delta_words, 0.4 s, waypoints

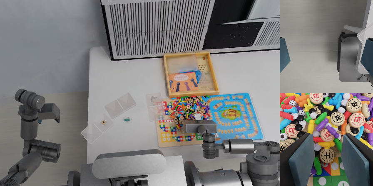R 278 1198 448, 0 82 58, 100 0 -1, 30. L -465 1065 408, 0 100 3, 100 0 4, 82. Camera 1255, -2 89 46, 100 2 0

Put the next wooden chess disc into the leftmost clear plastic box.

R right 5 down 14 cw 1 close 1 L right 0 tipaway 0
